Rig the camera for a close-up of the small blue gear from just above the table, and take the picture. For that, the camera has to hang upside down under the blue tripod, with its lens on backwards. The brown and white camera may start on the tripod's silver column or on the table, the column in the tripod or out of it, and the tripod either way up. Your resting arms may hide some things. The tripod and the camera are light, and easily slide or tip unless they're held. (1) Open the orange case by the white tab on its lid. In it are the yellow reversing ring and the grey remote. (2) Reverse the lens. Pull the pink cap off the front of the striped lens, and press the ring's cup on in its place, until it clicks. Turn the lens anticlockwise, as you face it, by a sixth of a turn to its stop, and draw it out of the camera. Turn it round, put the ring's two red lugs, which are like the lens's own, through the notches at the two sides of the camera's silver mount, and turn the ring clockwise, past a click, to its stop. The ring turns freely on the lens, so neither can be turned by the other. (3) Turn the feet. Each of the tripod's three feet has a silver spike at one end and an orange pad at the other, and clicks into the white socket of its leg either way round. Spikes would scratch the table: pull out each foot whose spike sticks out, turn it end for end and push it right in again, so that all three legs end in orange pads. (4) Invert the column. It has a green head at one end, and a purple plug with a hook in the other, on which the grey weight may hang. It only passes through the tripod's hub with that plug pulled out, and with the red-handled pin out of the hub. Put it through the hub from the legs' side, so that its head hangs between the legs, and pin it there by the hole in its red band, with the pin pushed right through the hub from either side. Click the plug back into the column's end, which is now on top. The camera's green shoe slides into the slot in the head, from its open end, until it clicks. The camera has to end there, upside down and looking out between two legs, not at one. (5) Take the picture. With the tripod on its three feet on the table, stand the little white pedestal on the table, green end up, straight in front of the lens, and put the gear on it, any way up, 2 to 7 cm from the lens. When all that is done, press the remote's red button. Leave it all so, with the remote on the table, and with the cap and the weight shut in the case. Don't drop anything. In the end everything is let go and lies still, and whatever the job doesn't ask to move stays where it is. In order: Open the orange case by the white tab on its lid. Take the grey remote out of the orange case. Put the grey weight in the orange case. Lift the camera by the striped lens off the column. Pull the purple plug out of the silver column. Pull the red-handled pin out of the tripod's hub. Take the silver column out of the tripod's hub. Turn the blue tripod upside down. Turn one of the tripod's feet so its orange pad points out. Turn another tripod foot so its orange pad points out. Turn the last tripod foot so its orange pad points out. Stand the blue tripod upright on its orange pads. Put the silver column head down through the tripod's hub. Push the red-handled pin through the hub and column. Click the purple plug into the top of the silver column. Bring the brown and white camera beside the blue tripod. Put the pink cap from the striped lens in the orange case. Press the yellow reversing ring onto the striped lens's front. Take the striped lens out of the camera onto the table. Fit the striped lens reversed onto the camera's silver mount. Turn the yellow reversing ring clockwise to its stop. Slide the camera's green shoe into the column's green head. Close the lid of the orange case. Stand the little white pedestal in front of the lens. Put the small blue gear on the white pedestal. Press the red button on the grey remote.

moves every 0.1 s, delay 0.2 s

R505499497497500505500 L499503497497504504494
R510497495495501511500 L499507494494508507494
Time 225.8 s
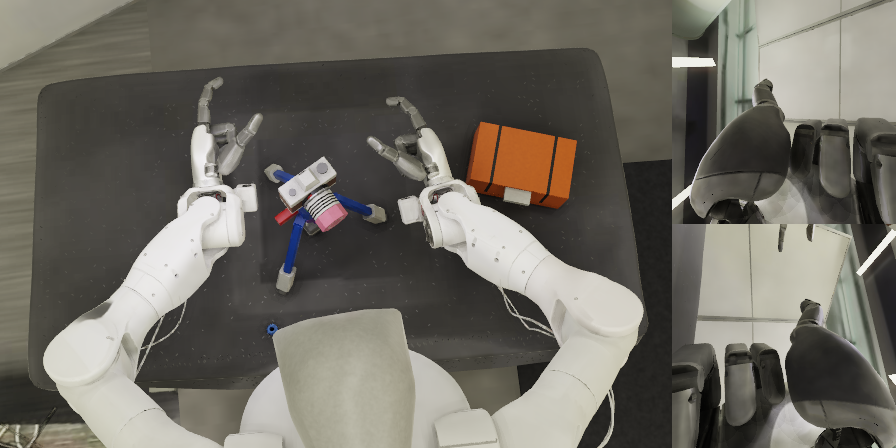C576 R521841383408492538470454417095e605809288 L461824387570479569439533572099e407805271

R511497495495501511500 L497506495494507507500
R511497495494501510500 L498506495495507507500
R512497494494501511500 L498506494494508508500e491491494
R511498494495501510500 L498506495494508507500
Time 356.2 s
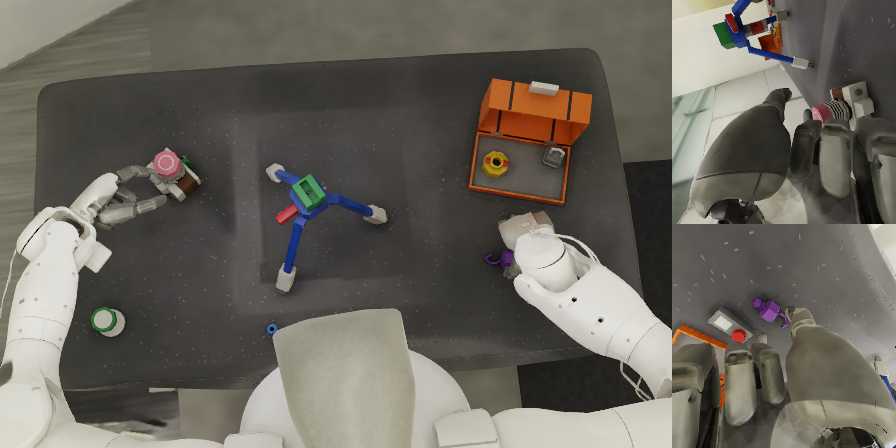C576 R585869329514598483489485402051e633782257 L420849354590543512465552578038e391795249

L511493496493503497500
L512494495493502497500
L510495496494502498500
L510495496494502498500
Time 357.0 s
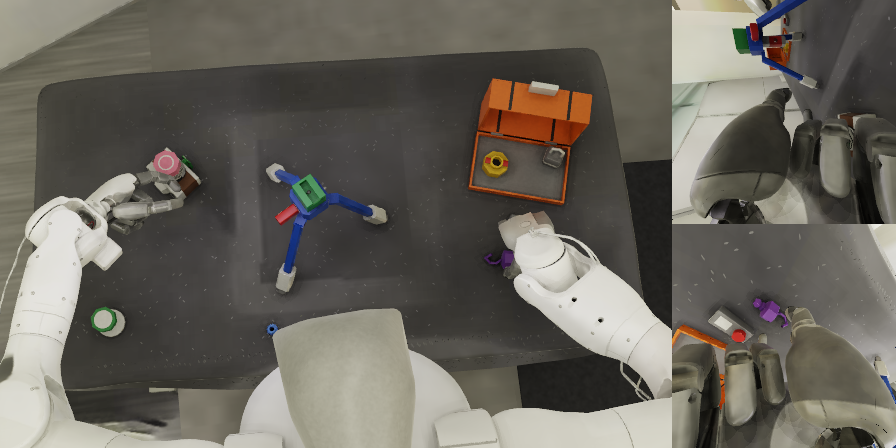C576 R585869329514598483489485402051e633782257 L430845351593536498474570567038e391793250

L510495496494502498500
L511495495493502497500
L513494495493502497500
L513494496493502497500
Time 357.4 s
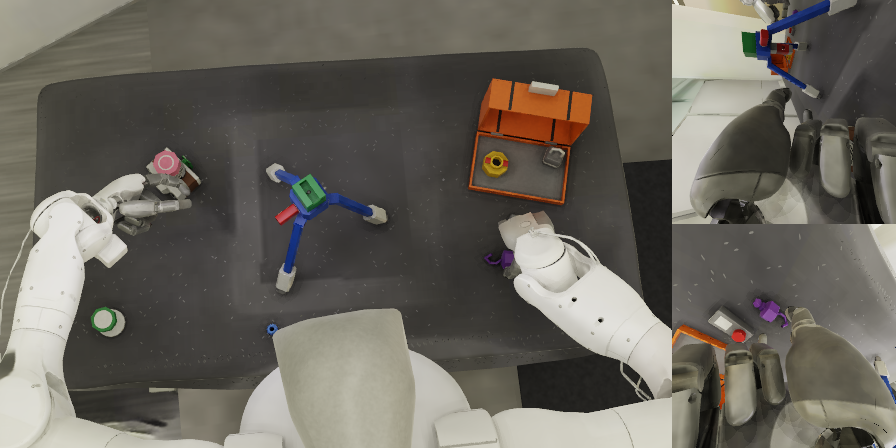C576 R585869329514598483489485402051e633782257 L434843349594532492479577560038e391793252

L510495496494502498500
L510495496494502498500
L512494496493502497500
L512494495493503497500e501488509
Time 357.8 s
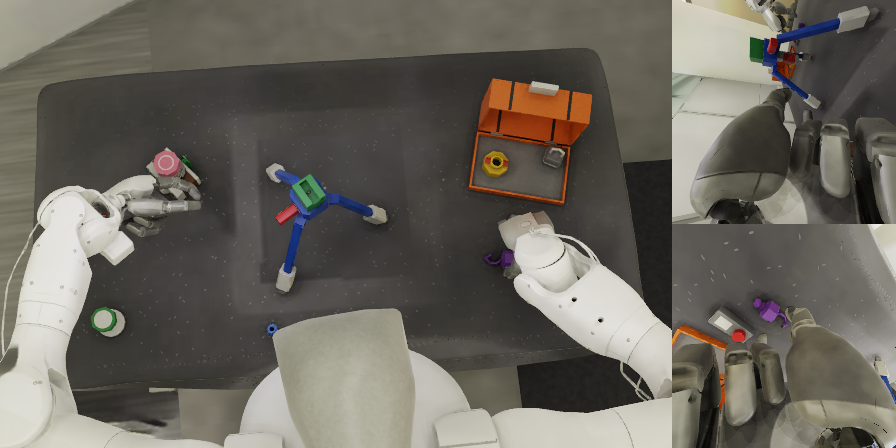C576 R585869329514598483489485402051e633782257 L439841347595527487483583553038e392792254

L512494495493503497500e501485510
L509492498494502498500
L510495496494502498500
L512495496493502497500
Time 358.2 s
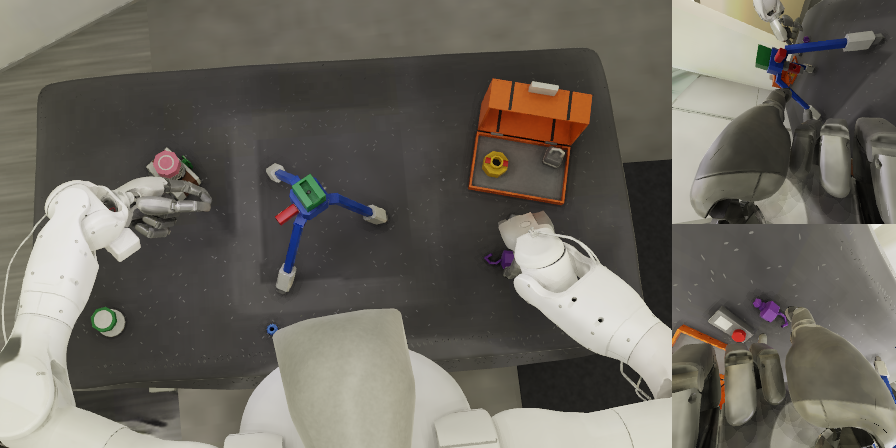C576 R585869329514598483489485402051e633782257 L444838345596522481489589544038e392788257

L512494496493502497500
L512492497493502497500
L510494496494502498500
L510493498496502498500
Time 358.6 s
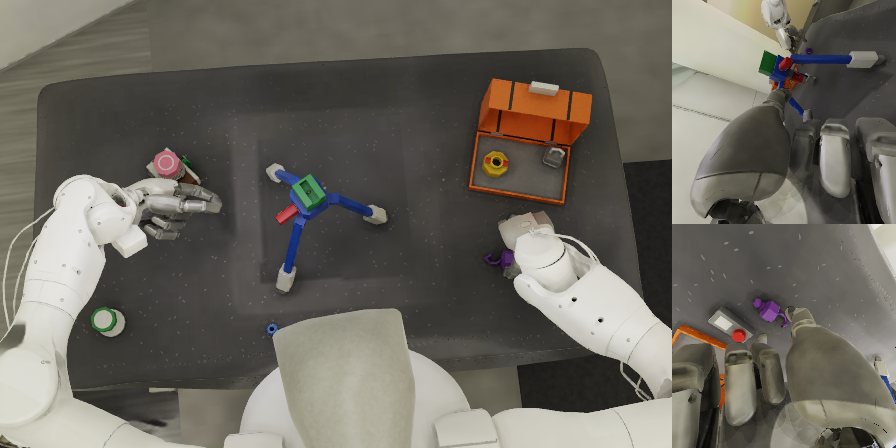C576 R585869329514598483489485402051e633782257 L449837343596514476494594534038e394783261

L512494498495502498500
L513495497495502498500
L513494498495501498500
L513495497495501498500
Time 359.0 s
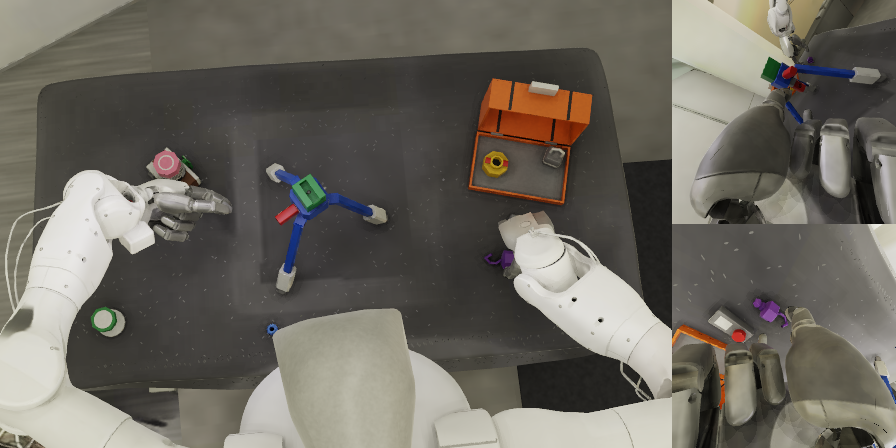C576 R585869329514598483489485402051e633782257 L454834342596510473498596527038e396776265

L509496499497501499500
L508498500
L509499501499501499500e507488509
L509499501e509486510
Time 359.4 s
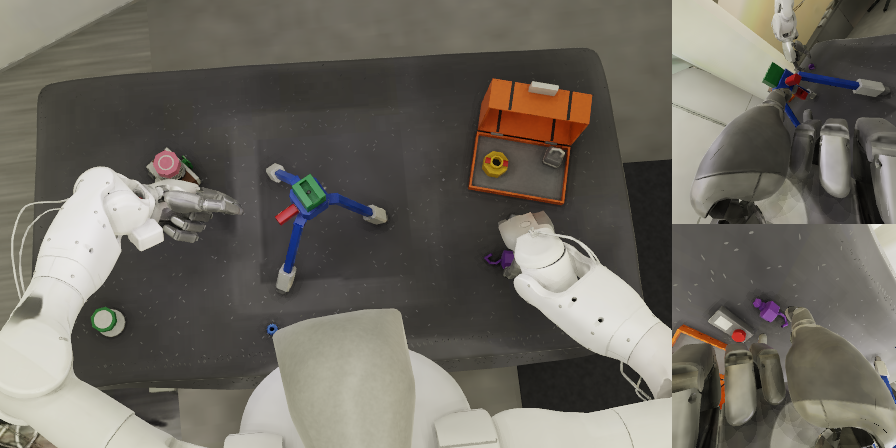C576 R585869329514598483489485402051e633782257 L458833341596507471500597522038e398772269

L509497501
L508499501
L507499501
L506499501499499499500e509487508
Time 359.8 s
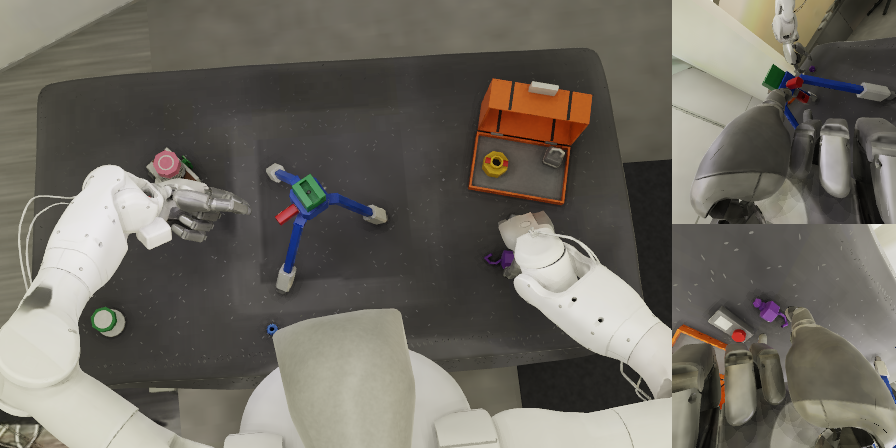C576 R585869329514598483489485402051e633782257 L461833341595506471501598521038e401768271

L506499501e511484510
L506498501
L505499501
L504499501
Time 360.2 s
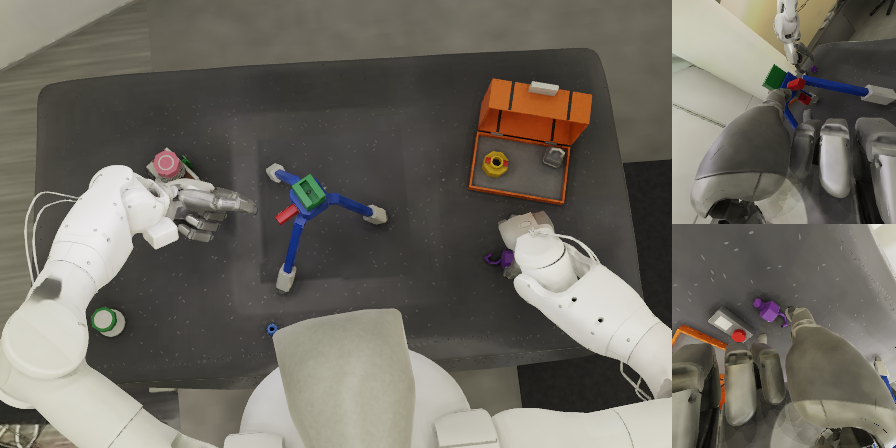C576 R585869329514598483489485402051e633782257 L464833341596505471501598521038e403765274

L504499501e509490507
L504499501e511488508
L504498501
L504499500
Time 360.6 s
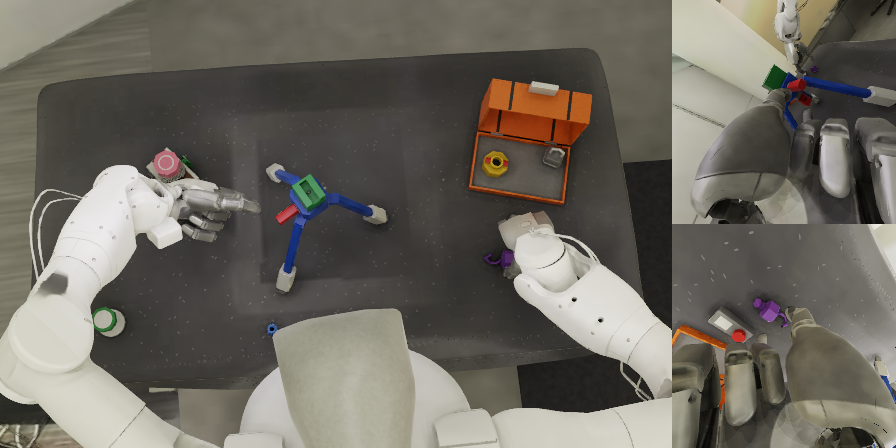C576 R585869329514598483489485402051e633782257 L465833342596505472501598521038e405763275

L504499500500500499500
L504499501e508494506
L504500501e509492507
L504499501
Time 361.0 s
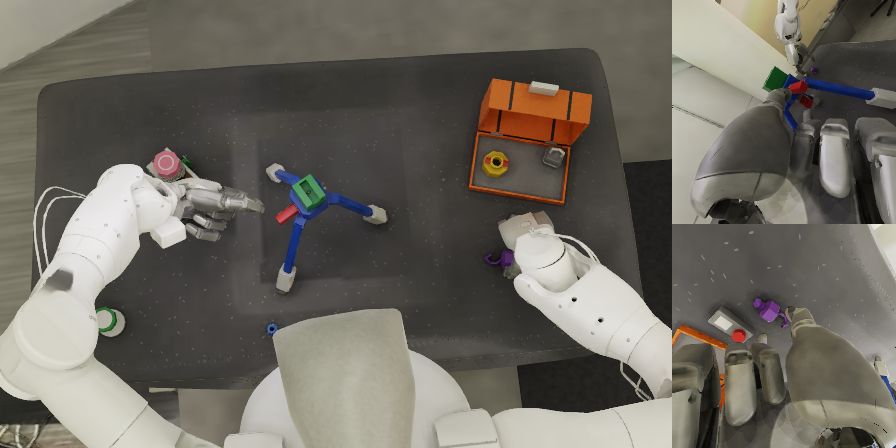C576 R585869329514598483489485402051e633782257 L467833342596504472502598520038e407761276

L503499500
L503499500499500499500
hold
Le504497503
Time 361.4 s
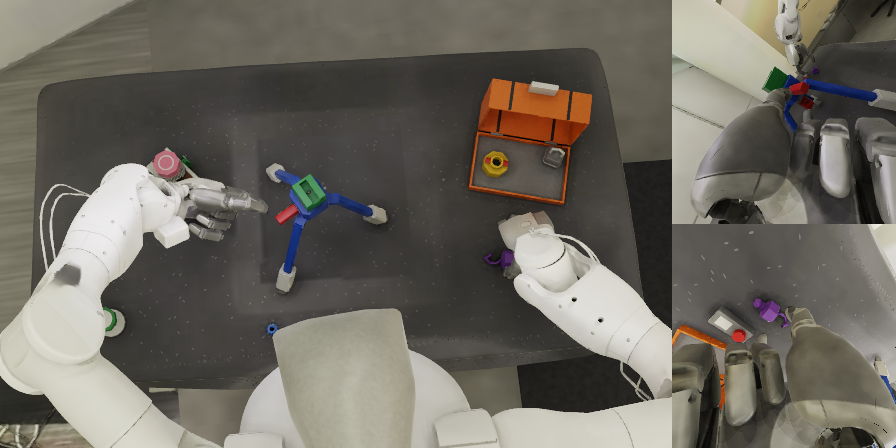C576 R585869329514598483489485402051e633782257 L468832342596503471503598520038e409759278

Le504496502
hold
hold
hold
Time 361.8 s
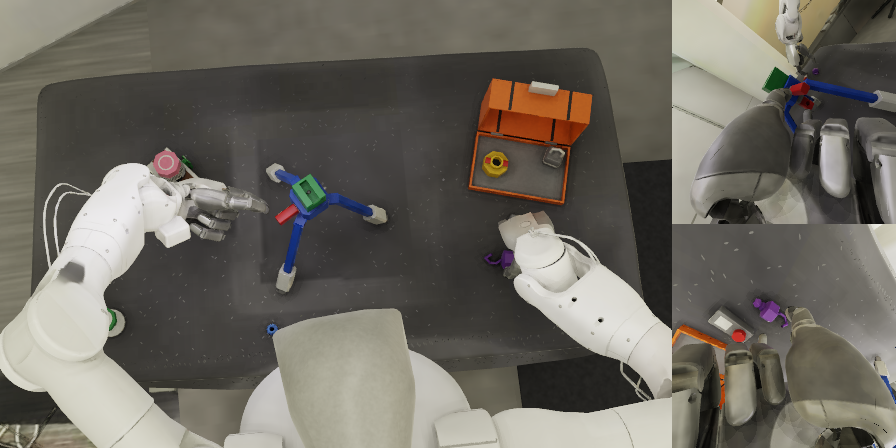C576 R585869329514598483489485402051e633782257 L468832342596503471503598519038e410759279

L504500500501500500496
L507501499
L508501498
L507501498
L506501499501501501500
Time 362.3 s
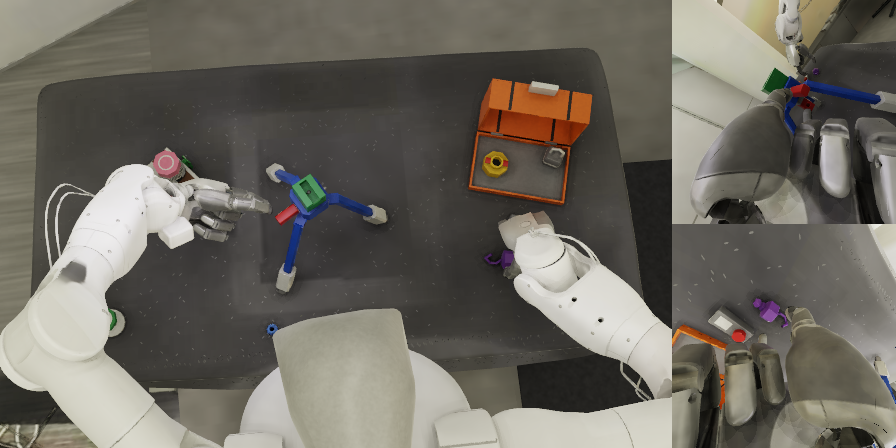C576 R585869329514598483489485402051e633782257 L471833341596503471503598520036e410758279

L505501499e506495503
L505501499
L505500499
L504501499
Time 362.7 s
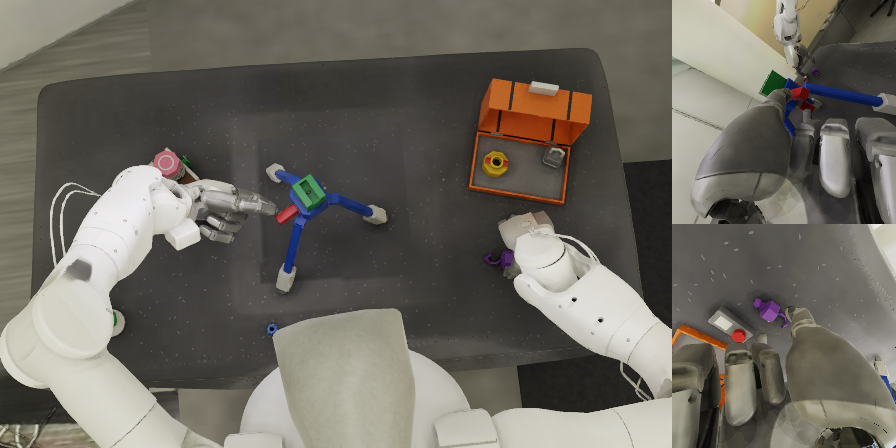C576 R585869329514598483489485402051e633782257 L473833341595504470502598521036e411757280

L504501499
L503500500
L503500500
L503500499
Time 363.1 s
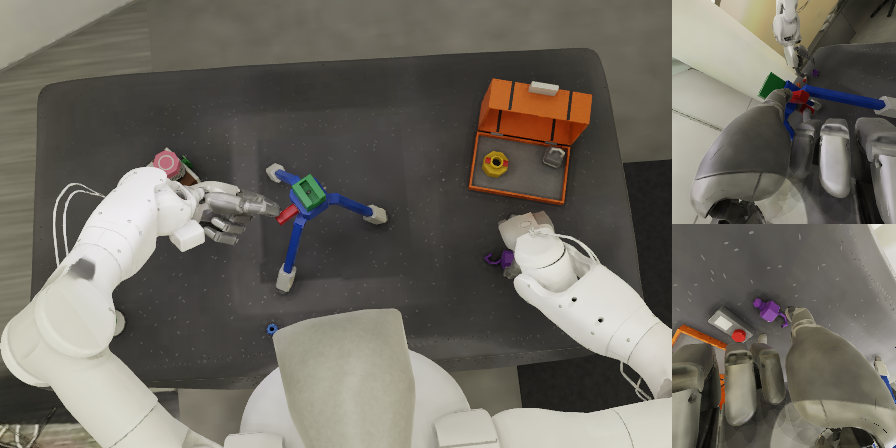C576 R585869329514598483489485402051e633782257 L475833340595504470502598521036e412757280

L503500499
L503501500
L504501500
L504501499
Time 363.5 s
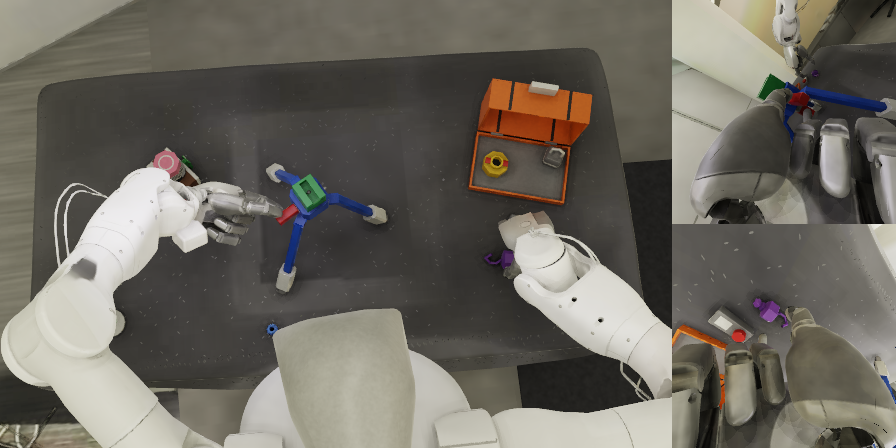C576 R585869329514598483489485402051e633782257 L476833340595504470502598521036e412757280

L503500499
L503500499
L504500499
L502500500501500501465
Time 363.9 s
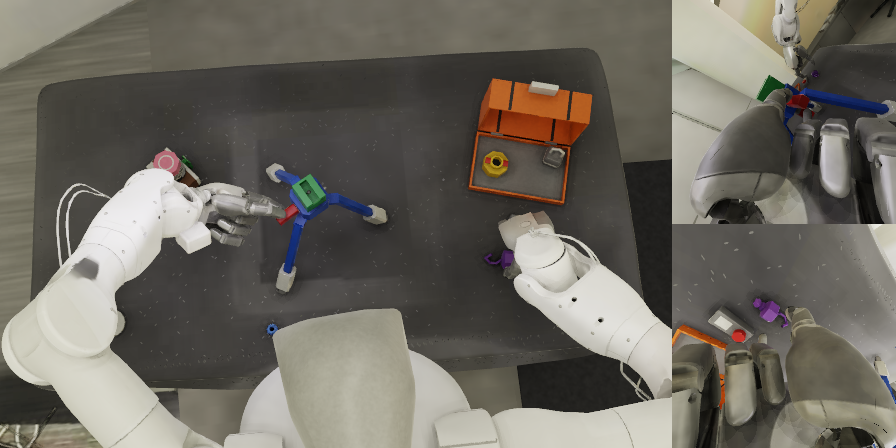C576 R585869329514598483489485402051e633782257 L477833339595504470502598521036e412757280

L500500501501500501465
L500501500500500500487
L500501500500500500487
L500500500500500500487
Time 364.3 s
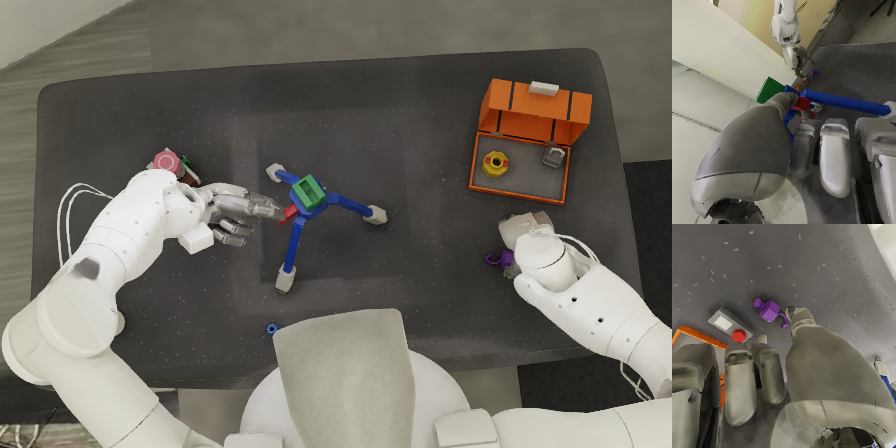C576 R585869329514598483489485402051e633782257 L478833339595505470502598521015e412756280

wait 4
L495501497
L490501493
L488501491
L488501492
L489500493
L490500493
